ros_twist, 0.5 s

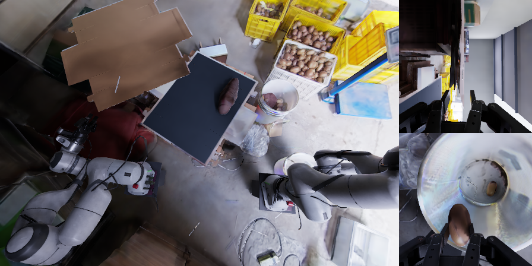R 108 -683 302, -5 23 -97, -40 -89 -19, 37. L 299 724 623, 94 -35 3, -3 0 100, 40. Camera 24 10 1466, 26 6 -96, 10 -99 -4

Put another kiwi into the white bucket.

right_twist: {linear: {x: -0.006, y: 0.001, z: -0.228}, angular: {x: 0.03, y: 0.00, z: 0.00}}
right_gripper: {position: 0.037}
left_twist: {linear: {x: 0.000, y: 0.000, z: 0.000}, angular: {x: 0.00, y: 0.00, z: 0.00}}
left_gripper: {position: 0.040}
